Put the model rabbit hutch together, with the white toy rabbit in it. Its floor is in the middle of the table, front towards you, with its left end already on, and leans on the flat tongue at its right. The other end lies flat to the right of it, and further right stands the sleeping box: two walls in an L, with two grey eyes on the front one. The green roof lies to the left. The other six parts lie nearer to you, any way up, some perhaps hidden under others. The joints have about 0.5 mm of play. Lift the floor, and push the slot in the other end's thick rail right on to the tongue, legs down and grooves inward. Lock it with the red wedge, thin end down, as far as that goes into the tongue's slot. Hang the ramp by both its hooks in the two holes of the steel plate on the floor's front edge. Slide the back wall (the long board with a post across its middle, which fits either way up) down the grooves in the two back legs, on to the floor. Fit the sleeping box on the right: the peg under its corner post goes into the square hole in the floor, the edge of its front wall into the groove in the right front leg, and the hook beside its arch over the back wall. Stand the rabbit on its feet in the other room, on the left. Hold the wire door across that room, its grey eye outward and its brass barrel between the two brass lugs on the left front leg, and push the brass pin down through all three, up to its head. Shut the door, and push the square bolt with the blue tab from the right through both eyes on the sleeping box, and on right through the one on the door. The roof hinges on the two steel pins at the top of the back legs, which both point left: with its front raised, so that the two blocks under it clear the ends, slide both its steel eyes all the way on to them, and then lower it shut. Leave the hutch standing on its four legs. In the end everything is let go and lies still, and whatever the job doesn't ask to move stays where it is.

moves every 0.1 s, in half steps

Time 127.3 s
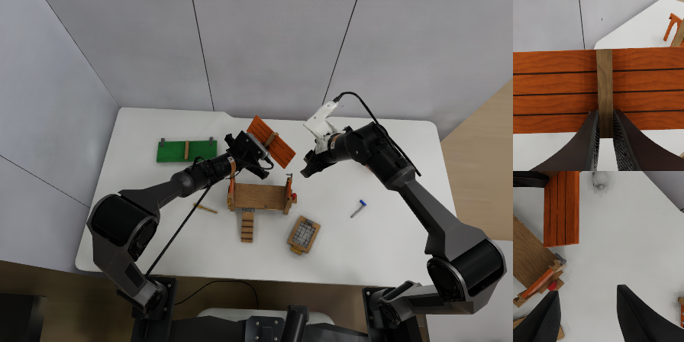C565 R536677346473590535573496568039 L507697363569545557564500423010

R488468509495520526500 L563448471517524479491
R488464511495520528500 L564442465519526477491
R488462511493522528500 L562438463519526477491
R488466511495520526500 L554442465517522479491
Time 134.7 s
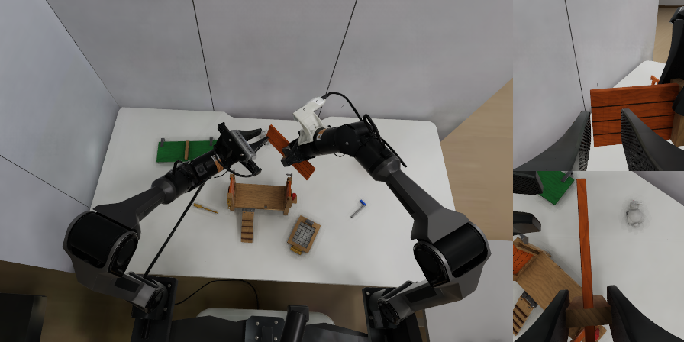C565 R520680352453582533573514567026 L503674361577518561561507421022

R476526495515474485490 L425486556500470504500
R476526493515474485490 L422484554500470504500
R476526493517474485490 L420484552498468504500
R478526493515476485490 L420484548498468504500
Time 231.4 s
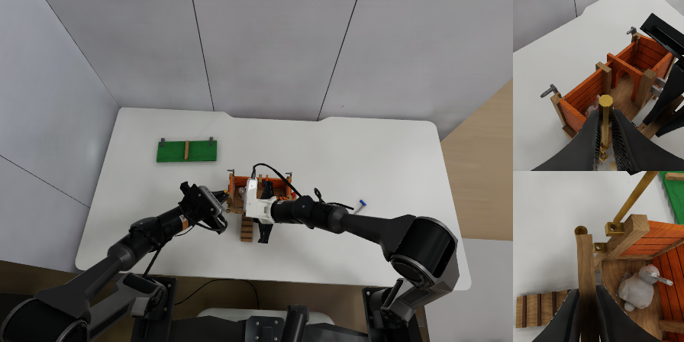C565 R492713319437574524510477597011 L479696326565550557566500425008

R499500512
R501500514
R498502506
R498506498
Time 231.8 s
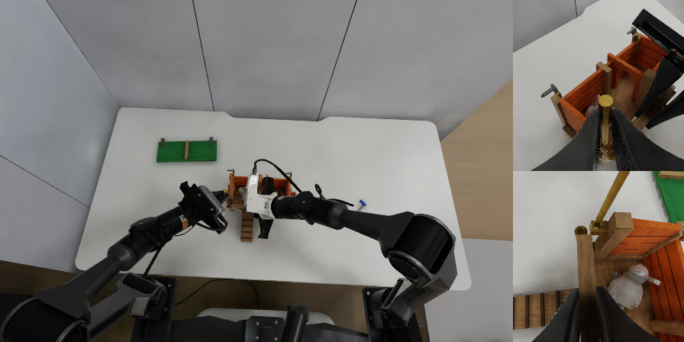C565 R493713322437573525511477597011 L479696326565550557566500425008

R500508496
R500510496
R500508500488498501490
R500504506478498501490
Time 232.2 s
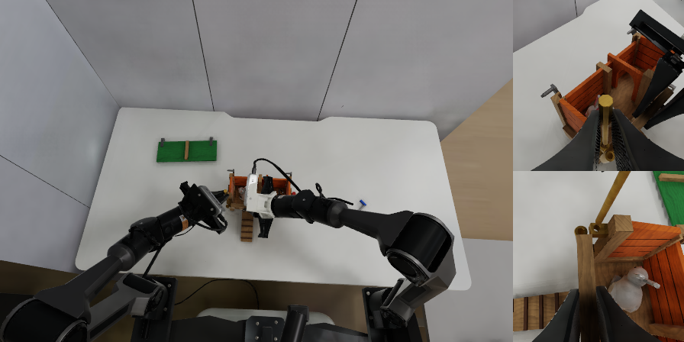C565 R492713323436573522510479597011 L479696326565550557566500425008

R502504508474500501490
R504504508470498499490
R506504510468500500490
R506504508472500499490
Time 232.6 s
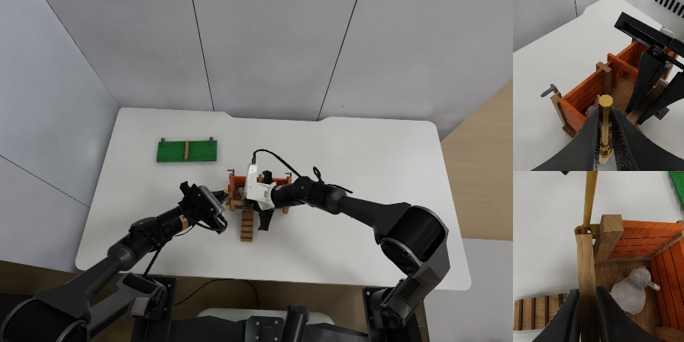C565 R492713325435575511509494599011 L479696326565550557566500425008

R506504504482500499490
R504504498490500498490
R502504494
R502504494
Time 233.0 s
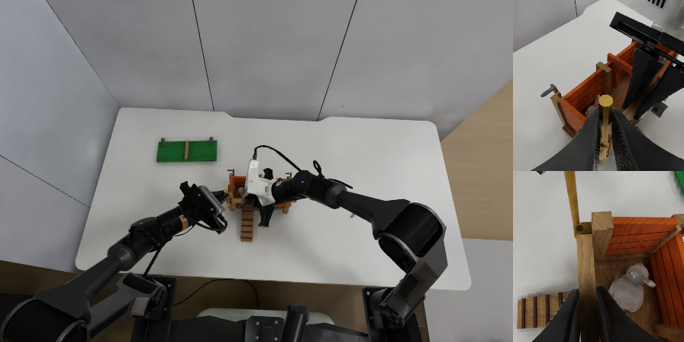C565 R492713326435576508510499599011 L479696326565550557566500425008

R502504494
R502504492
R500504494
R500504494
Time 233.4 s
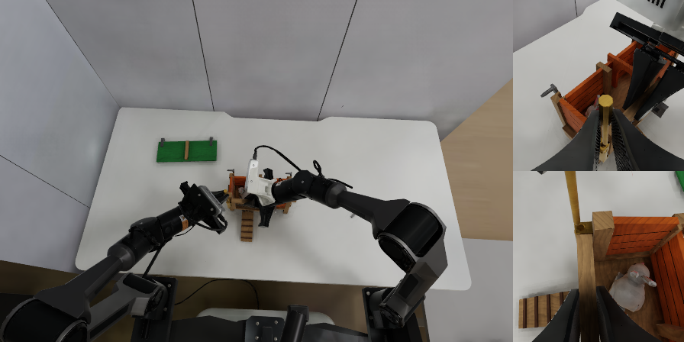C565 R492713326435576507510499599011 L479696326565550557566500425008

R500504496
R502504496
R502504496
R500504498
R502504498
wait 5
R500500500 L500504500
R498498502500500498490 L498506502
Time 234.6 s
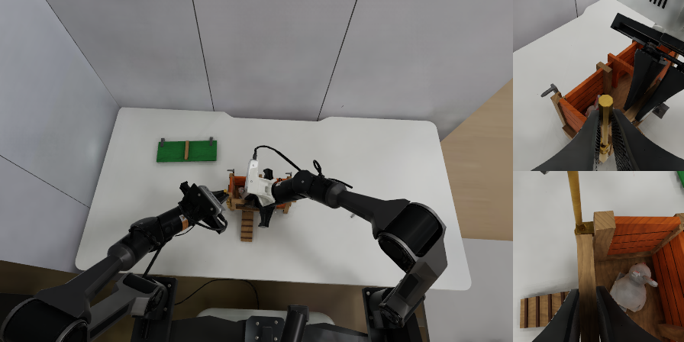C565 R492713326435576507510500599011 L478696326565550558567499426008

L498506502
L500508502502502502493
L500506500
R500498504 L500506498
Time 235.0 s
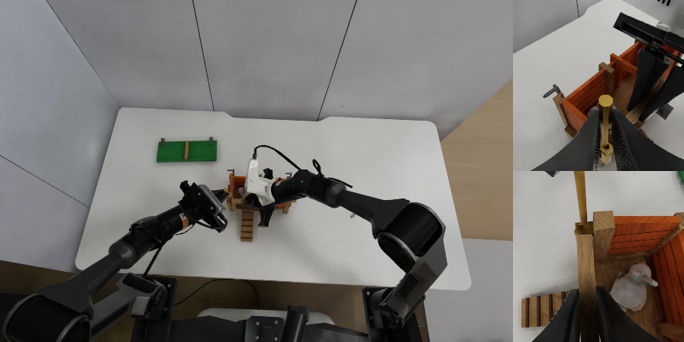C565 R492713326436576506510501599011 L478696327565550558567500426008

R500498504 L500504496
L500504496
L500504496
L500504496
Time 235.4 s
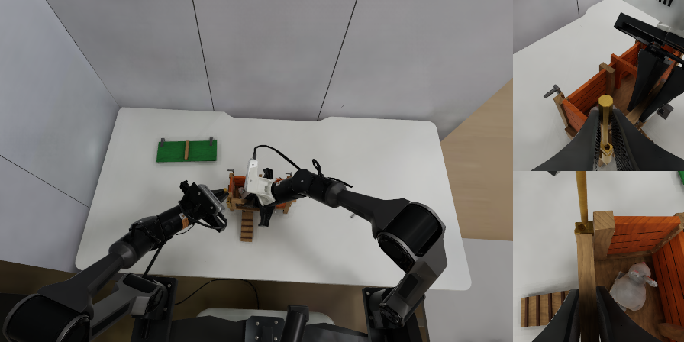C565 R492713326436576506510500599011 L478696327565550558567500426008

L500504496
L500504496
L500504496
L500504498
hold
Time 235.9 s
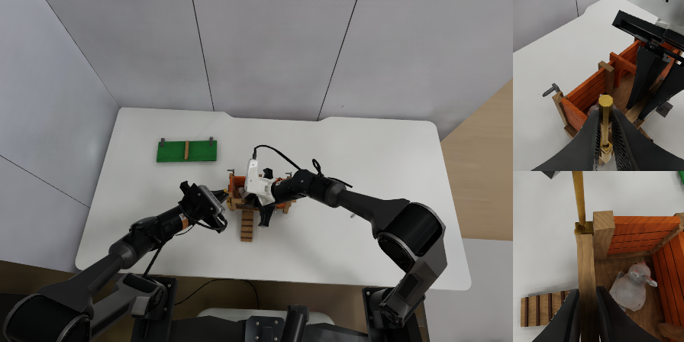C565 R492713326436576506510500600011 L478697327565550558567500425008

hold
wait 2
R500500502 L502500498
L502502498500500502493
hold
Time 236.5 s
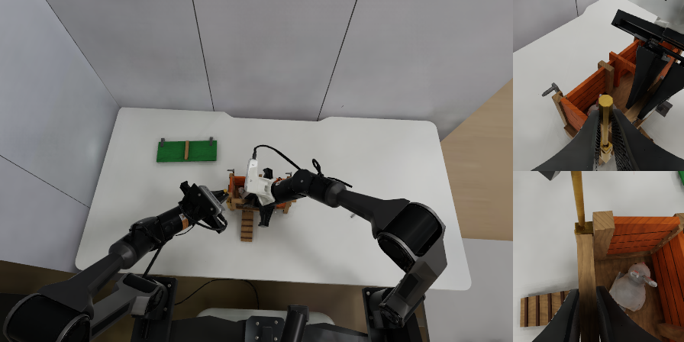C565 R492713326436576506510500600011 L478697327565550558566500425008

L502502498
L500504500
L500506500
L498508500
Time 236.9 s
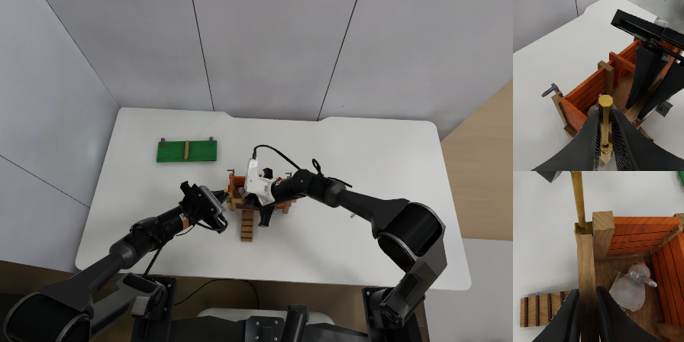C565 R492713326436576506510500600011 L478697327565550558566501425008

L500508500
L500506500
L500504500
L500506500
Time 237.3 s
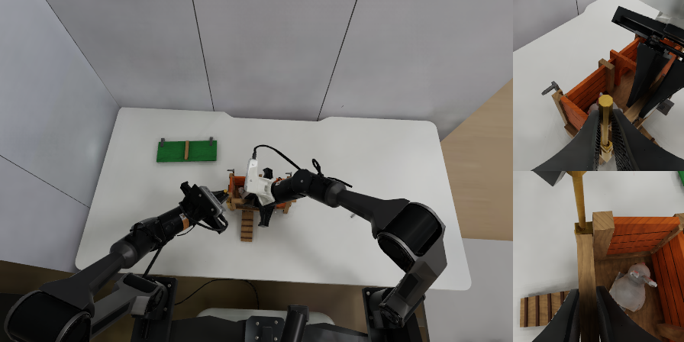C565 R492713326436576506510500600011 L478698327564550558566501425008

L500508500
L498506500
L498506500
L498506500
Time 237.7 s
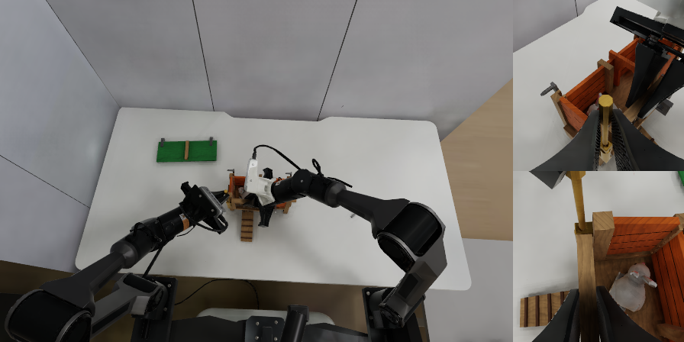C565 R492713326436576506510500600011 L479698327565550558566501425008

L500506500
L500506500
L498506500
L498504500
hold
R502502500 L498500500
L496498502
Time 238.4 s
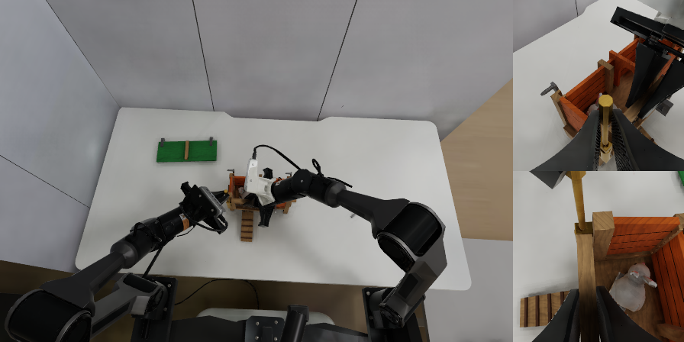C565 R492713326436576506510500600011 L479698327565550558566501425008

L498500502
L498504500
hold
L500500500
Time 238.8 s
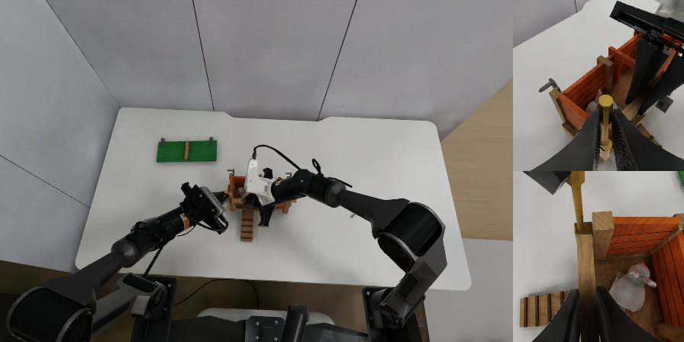C565 R492713326436576506510500600011 L479699327565551557566500425008

hold
hold
hold
hold
L498500500
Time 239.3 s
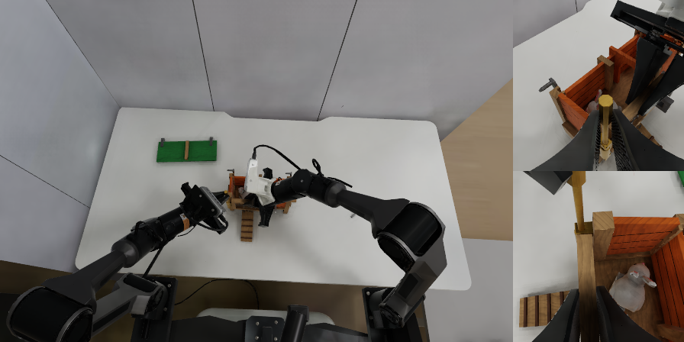C565 R492713326436576506509500600011 L478699327564551557566500425008

L498504502
L498506502
L500506500
L500506500
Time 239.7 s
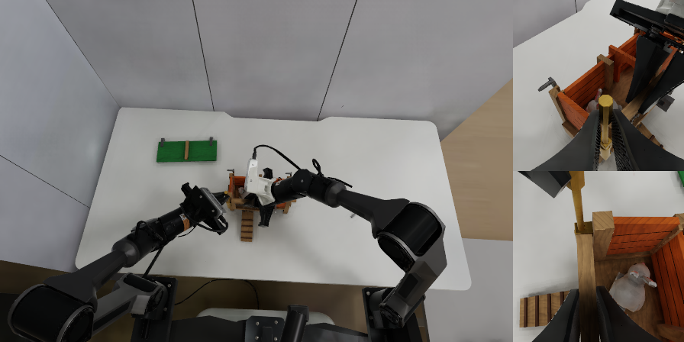C565 R492713326436576506510500600011 L478700327565550557566501425008

L500506500
L500508502
L500508500
L500506500
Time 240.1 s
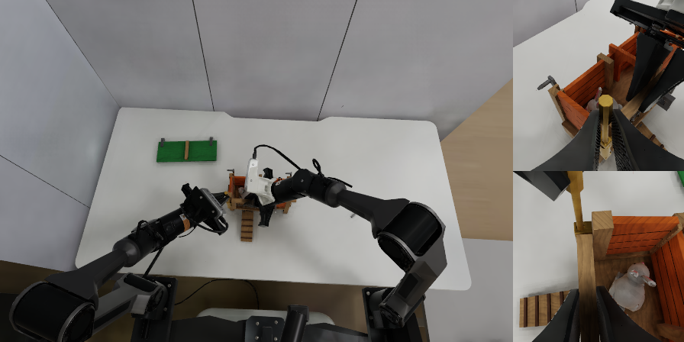C565 R492713326436576506510500600011 L478701327565550558566501425008

L500504500
L500504500
L500504500
L500504500
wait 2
L500508500500500500509
L498512502
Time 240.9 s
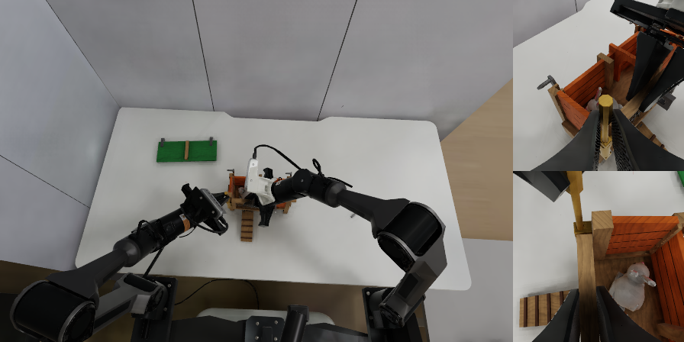C565 R492713326436576506510500600011 L479701327565550558566501425009

L500516502
L498520502
L496526498
L496528498
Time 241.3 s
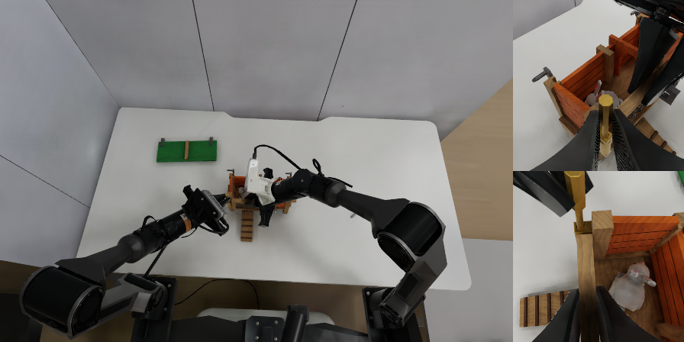C565 R492713326436576506510500600011 L479705327565551557566501425009

L498520500
L500516500
L500508500
L500504500
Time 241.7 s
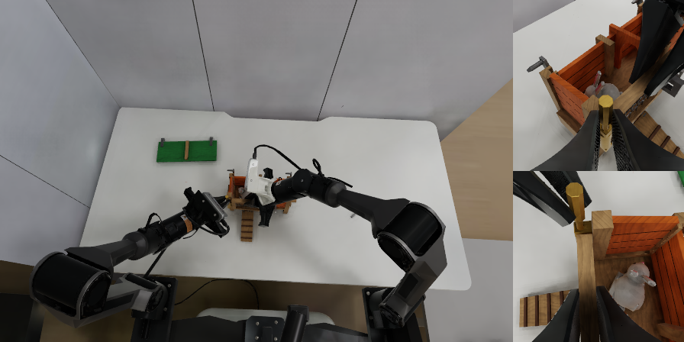C565 R492713326436576506510500600011 L478708327564551557566501425009

L500502500
L500502500
L500502500
L500502500
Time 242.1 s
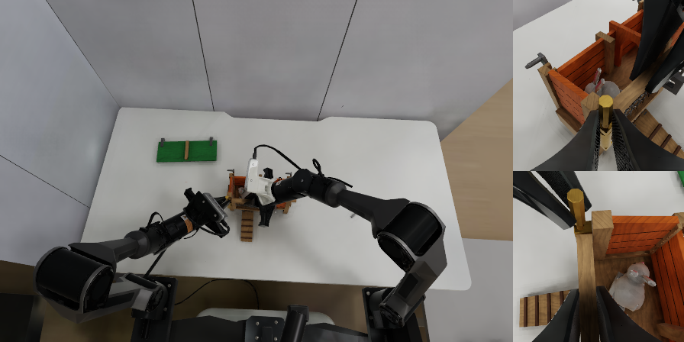C565 R492713326436576506510500600011 L478710327564551557566501425009

L500502500
L500502500
L500504500
hold
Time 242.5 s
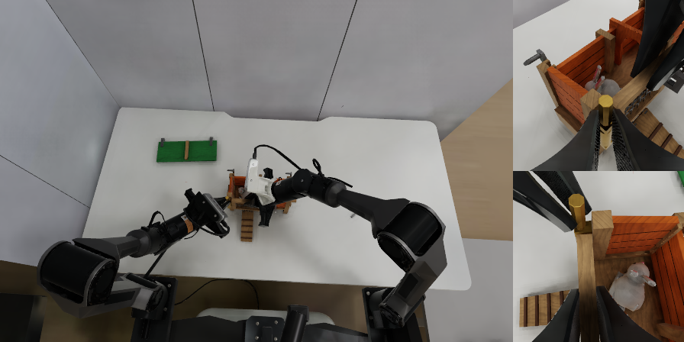C565 R493713326436576506510500600011 L478711327564551557566501425009

hold
L500496500
L500496498
L500496498
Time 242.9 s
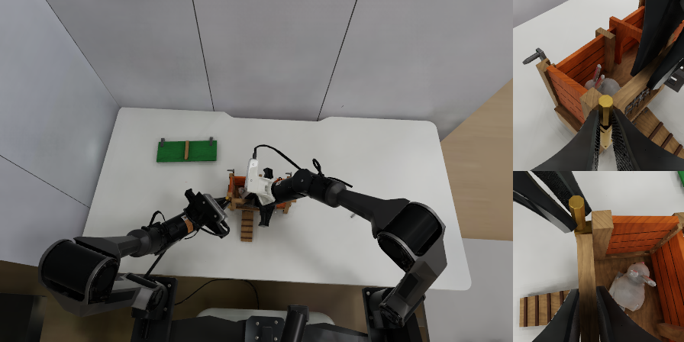C565 R492713326436576506510500600011 L478711327564551557566501425009

L502496500
L502496500
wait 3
R498496500500500500506 L500500500
R496494498502502502500 L498504502
R496494500 L498506502
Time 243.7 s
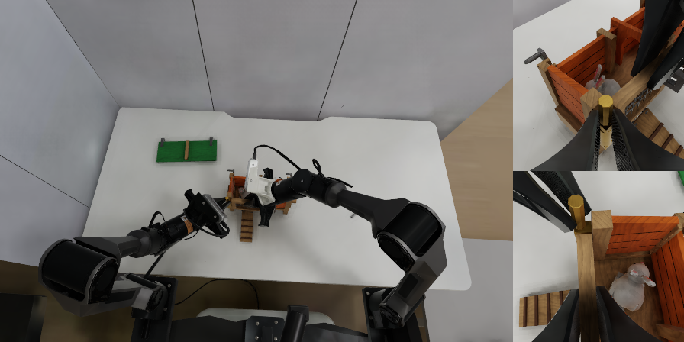C565 R492713326436576506510500599011 L478711327565550557566501425009

R498496500 L500508502
R498496504500498500500 L500510502498500500500
R500498506500494500500 L500512500
R500498506502492500500 L500510500
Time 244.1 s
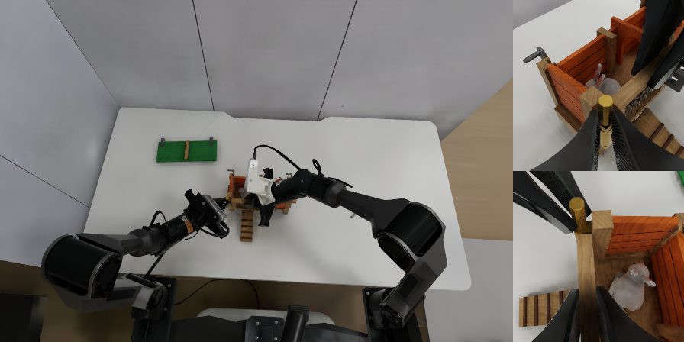C565 R492713326436576506510500600011 L478712327565550558566501425009

R498498506502492500500 L500508500
R498498504502492500500 L500508500
R498498504500492500500 L500506500
R498498504500492500500 L500504500
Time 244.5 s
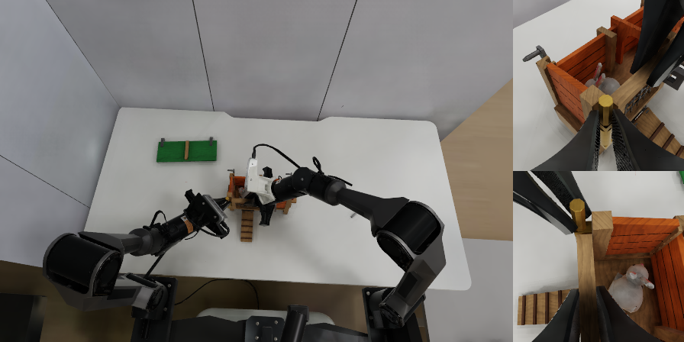C565 R493713326436576505508500600011 L478712327565550558566500425009

R498498502500494500500 L500506500
L500504500
L500504500
L500504500
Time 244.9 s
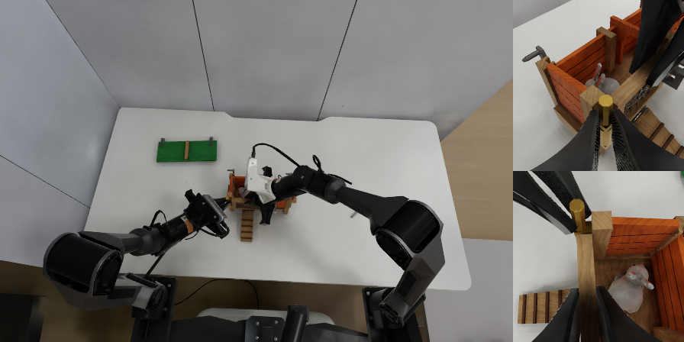C565 R493713326436576503506501600011 L478712327565550558566500425009

L500504500
hold
hold
hold
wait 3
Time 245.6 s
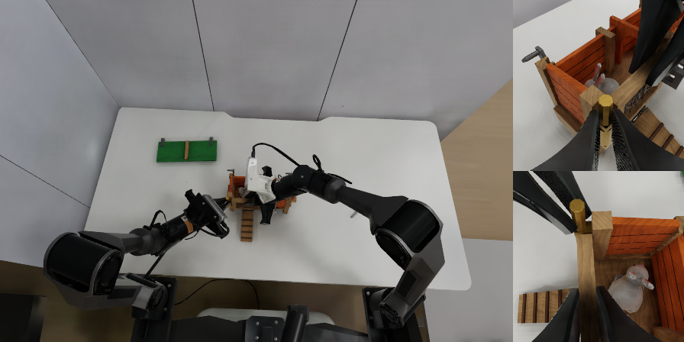C565 R493713327436576503505501600011 L479712327565550557566500425009

R500500502502500500514 L500504500498500502514
R500500502502500500513 L500504500498500502509
R498496502500502502507
R498492504 L504486504
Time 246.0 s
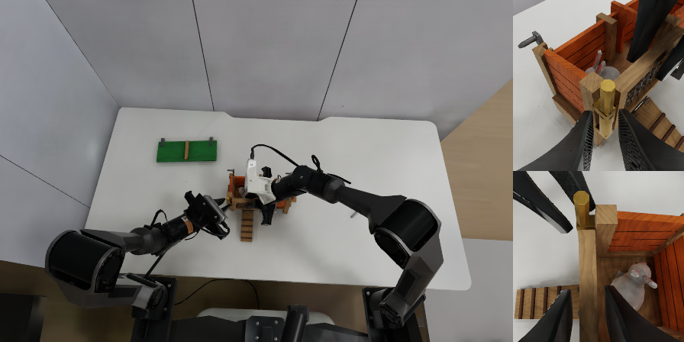C565 R493714326437577502503499600023 L478714326563553556567500425018

R498492502 L504484504506500496500
R498492502 L504486504
R512466499 L490476490
R526442499 L475468479
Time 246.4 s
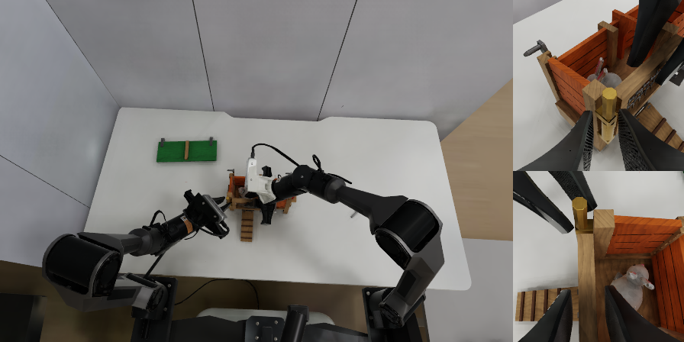C565 R493712327436576503504499600023 L477711327564551558567501426018

R547434510498510500500 L483466471502504498500
R563440519496516498500 L498474468500508500500
R567450527496520496500 L509476474500510500500
R573460527494524496500 L532472490504510500500
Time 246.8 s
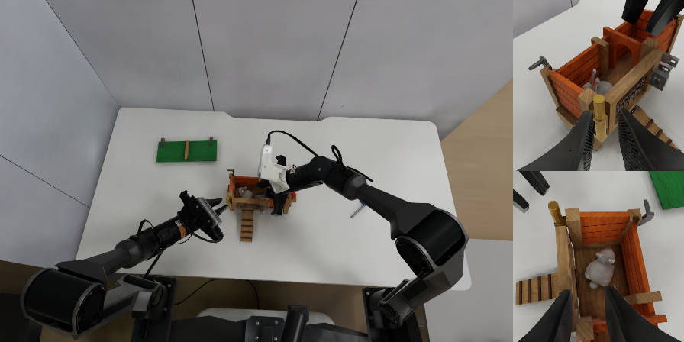C565 R501702331436576508512499599023 L476706323566548557564502423018

R575466524494526496500 L554466507508512498500
R577468524494528496500 L567462521512512495500
R555478515496520496500 L547474520508506496500
R555480513496520496500 L545484528504502498500
